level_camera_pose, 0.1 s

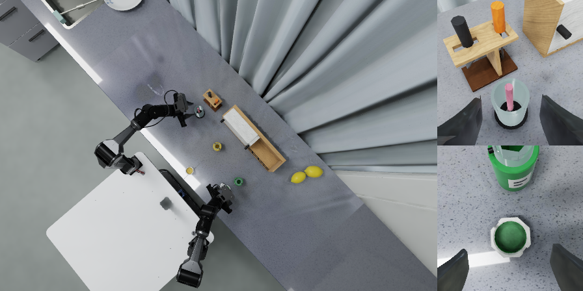R 27 1228 -123, 34 89 31, 65 2 -76, 63. L -136 1171 299, 74 64 20, 27 0 -96, 50. Camera 1299, 0 100 10, 100 0 0
R507807219534589531565502424063 L466793325574564520527500404050

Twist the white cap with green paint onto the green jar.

R507809219533590528564500424064
